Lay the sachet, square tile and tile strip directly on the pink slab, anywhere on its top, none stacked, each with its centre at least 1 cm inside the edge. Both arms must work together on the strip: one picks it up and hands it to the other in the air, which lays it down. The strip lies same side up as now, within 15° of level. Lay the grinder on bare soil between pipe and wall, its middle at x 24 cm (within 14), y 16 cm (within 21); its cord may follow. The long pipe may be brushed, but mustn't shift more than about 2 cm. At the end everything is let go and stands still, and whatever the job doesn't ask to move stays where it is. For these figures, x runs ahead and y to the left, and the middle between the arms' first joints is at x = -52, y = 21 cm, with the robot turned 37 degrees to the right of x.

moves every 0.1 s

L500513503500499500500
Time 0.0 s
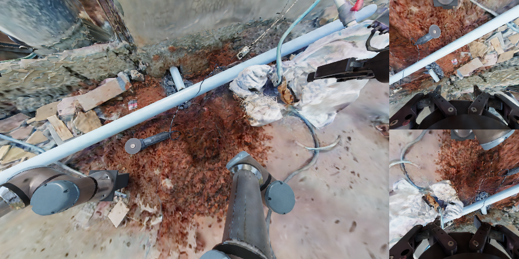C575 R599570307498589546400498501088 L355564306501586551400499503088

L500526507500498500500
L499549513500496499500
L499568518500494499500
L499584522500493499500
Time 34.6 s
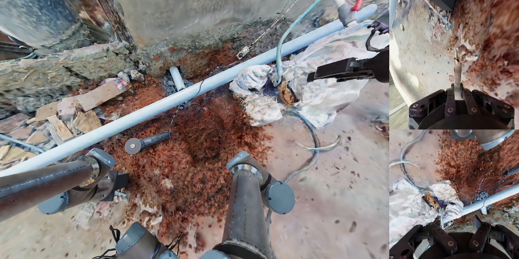C575 R599570307498589546400498501088 L454659139462580453577555531018

L586450593501460493490
L579450600501460494490
L569453607501459495490
L561455613501459495490
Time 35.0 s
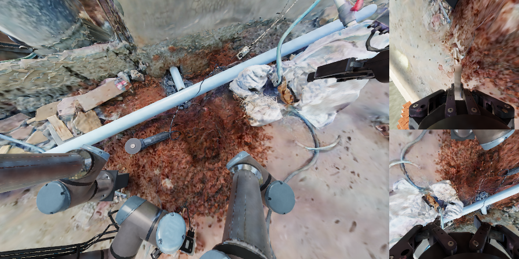C575 R599570307498589546400498501088 L474648163483582445565551556018

R503496506506504501500 L550461619502459497490
R505492512512507503500 L542465624502458498490
R510483521523513505500 L531473629503458499490
R515475528532518507500 L523479632503458500490
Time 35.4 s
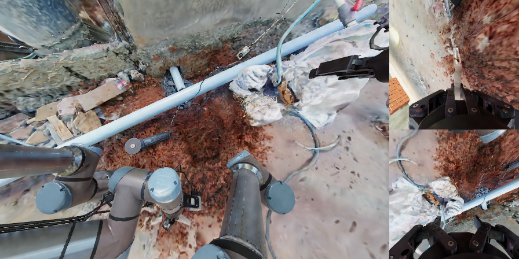C575 R599568309499585552400496504088 L484640188502583444546549574018

R520464530540520509500 L514483634503458500490
R523455530546521510500 L508485635502458500490
R525443524550520510500 L501484635502458499490
R527433517552518510500 L495484635502458498490
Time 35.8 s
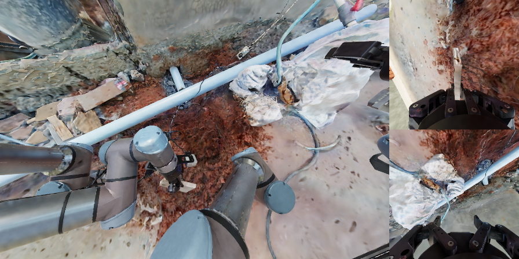C575 R605558317506559581404483520088 L488636224522584451513547587018

R526420506552514508500 L488483635502458496490
R524411497551510507500 L481482634502458495490
R527405483546504506500 L473481633503458495490
R529402472542500505500 L466481631503459494490
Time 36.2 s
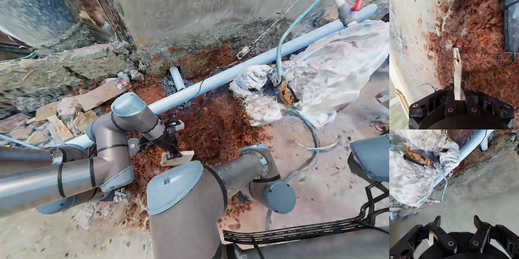C575 R613536318512520597407467519088 L484633257540584464483546587018

R531410464534498504500 L456481628503459494490
R529431460524497504500 L464485596502469495490
R523464460511496505500 L473489565502479497490
R529477443505493508500 L469489565502479497490
